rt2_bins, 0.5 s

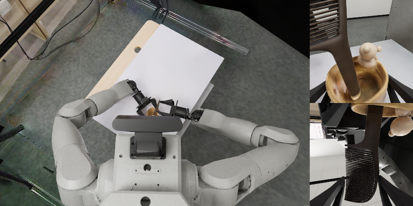R 407 -43 171, 26 96 -2, -96 26 -6, 54. L 398 -3 51, -76 -61 -24, -62 78 -1, 81. Camera -12 -21 1445, 33 0 -94, 1 -100 0

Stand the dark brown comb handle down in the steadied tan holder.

0 128 128 128 128 128 128 51 128 128 128 128 128 128 142
